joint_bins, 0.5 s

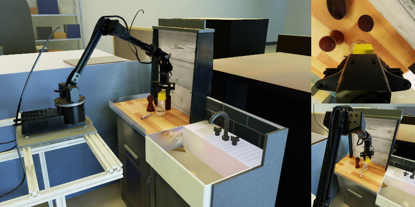R joints 13 35 -9 1 62 -33, 398 89 90, 0 1 -100, 71 -71 0, 29. Camera -112 -847 421, 43 84 -33, 89 -45 -1

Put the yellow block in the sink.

121 118 129 127 136 126 0
